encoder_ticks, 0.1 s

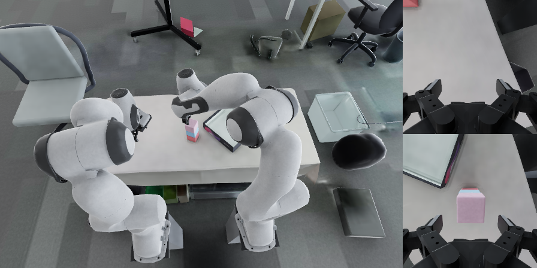R joints 10 20 18 -118 -9 136 106, 524 18 231, 0 0 -100, -89 47 0, 85. L joints 2 2 4 -145 0 147 79, 455 295 216, -1 -1 -100, -88 47 0, 85. Camera -162 -6 1209, 51 -2 -86, -8 -100 -2
2159,2276,2253,705,1943,3600,3257,85,2066,2071,2092,394,2042,3721,2950,85

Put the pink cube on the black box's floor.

2158,2279,2252,706,1943,3603,3255,85,2066,2072,2092,394,2042,3721,2950,85
